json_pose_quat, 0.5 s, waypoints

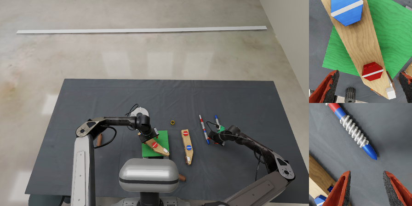R 408 -380 76, 14 21 -97, -52 -82 -25, 38. L 382 11 178, -5 -13 -99, 42 -90 10, 70. Camera 52 -24 1212, 50 1 -87, -1 -100 -2
{"right": {"position": [0.408, -0.380, 0.076], "rotation": [0.121, -0.953, 0.275, -0.037], "gripper": 0.038}, "left": {"position": [0.382, 0.011, 0.178], "rotation": [0.060, 0.974, 0.214, -0.038], "gripper": 0.070}}

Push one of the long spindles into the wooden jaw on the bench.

{"right": {"position": [0.468, -0.454, 0.078], "rotation": [0.039, -0.977, 0.043, -0.205]}, "left": {"position": [0.406, 0.032, 0.180], "rotation": [0.043, 0.915, 0.383, -0.122], "gripper": 0.072}}
